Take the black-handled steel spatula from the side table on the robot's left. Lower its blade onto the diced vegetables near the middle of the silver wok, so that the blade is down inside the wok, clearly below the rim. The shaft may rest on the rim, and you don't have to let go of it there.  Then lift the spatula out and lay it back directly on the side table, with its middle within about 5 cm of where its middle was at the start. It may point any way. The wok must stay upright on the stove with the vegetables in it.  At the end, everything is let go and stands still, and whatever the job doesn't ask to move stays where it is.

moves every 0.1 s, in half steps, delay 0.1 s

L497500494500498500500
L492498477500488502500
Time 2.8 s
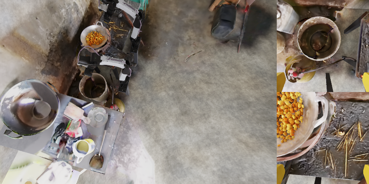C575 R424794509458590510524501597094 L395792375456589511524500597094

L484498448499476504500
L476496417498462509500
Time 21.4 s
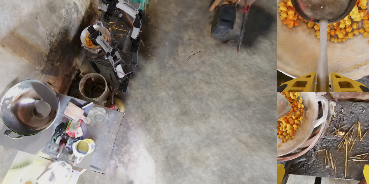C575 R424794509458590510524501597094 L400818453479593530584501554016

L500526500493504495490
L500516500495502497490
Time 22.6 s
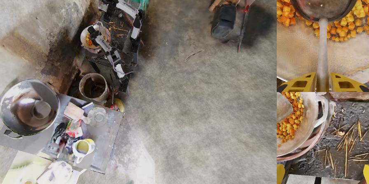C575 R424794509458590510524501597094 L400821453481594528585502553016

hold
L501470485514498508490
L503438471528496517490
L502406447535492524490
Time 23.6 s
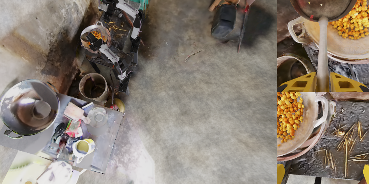C575 R424794509458590510524501597094 L396799432458579544574503567016

L497398391525472522490
L501408400520472521490
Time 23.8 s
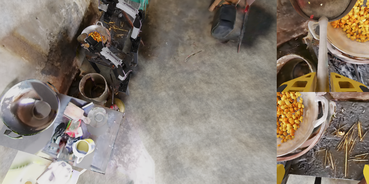C575 R424794509458590510524501597094 L394794423451576543568502574016

L505416409518474521490
L505424420518478519490
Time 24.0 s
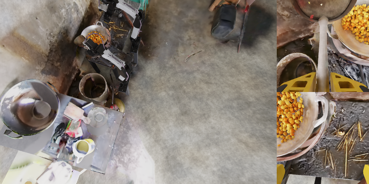C575 R424794509458590510524501597094 L394790415445573540562502579016

L505426418516476521490
L509426417516474521490
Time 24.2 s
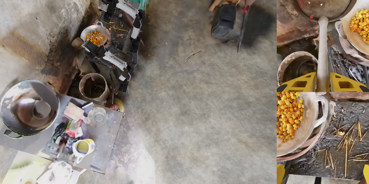C575 R424794509458590510524501597094 L392787408441571537555502583016

L511426420514476522490
L515430418512474522490
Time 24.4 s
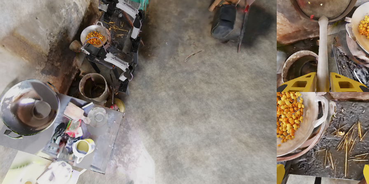C575 R424794509458590510524501597094 L392785401436569533548502588016

L514430416512472522490
L517430419511472524490
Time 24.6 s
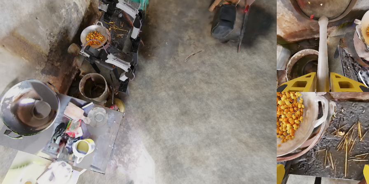C575 R424794509458590510524501597094 L391783394432568528540502592016

L521432419509470525490
L523434418509470525490
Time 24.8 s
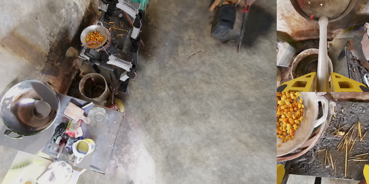C575 R424794509458590510524501597094 L391781387428566523532502595016

L524440422506472523490
L526444424506470521490
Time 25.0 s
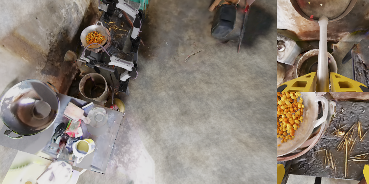C575 R424794509458590510524501597094 L391779380425564515522502598016

L528448423504470522490
L530450433504472520490
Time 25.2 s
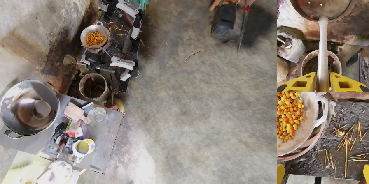C575 R424794509458590510524501597094 L392778373423563509512502599016

L534450432502472520490
L535454428502470520490
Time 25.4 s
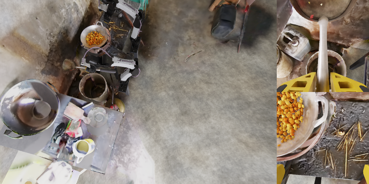C575 R424794509458590510524501597094 L393777367421562502504501600016

L533454437500472520490
L537456440498472521490
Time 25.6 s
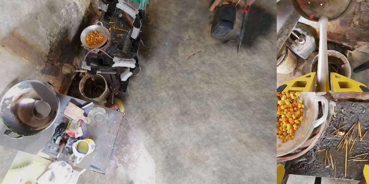C575 R424794509458590510524501597094 L394777359421561494493501600016

L539458436497470519490
L536462442497472517490
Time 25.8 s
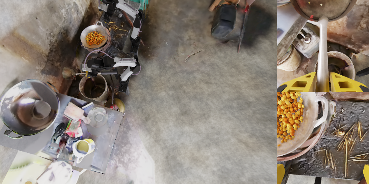C575 R424794509458590510524501597094 L396776353421560486484501599016

L538464442497472517490
L541464437495468517490
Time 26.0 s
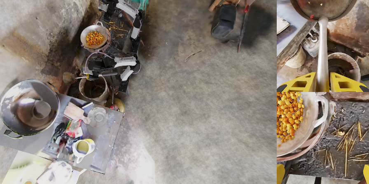C575 R424794509458590510524501597094 L398776348422560480476501597016

L539464446495472517490
L540466445493472516490
